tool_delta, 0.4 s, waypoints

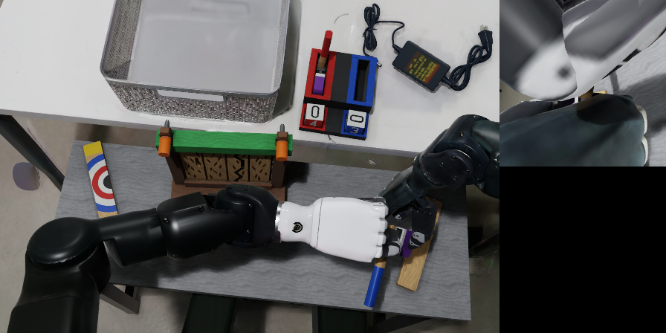R 232 816 186, 11 67 -74, -68 60 43, 15, tips -29 90 166, -31 131 175, -32 98 117, -51 101 113, -69 103 108. L 200 777 191, 72 65 26, 68 -59 -43, 14, tips -12 102 167, -14 138 177, 0 104 118, 20 108 119, 38 109 119. Camera 875, 0 93 36, 100 0 0

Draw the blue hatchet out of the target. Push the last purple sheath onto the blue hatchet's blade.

R502500498499499499485i500500500 L502498501501501500486t500500500i500500500
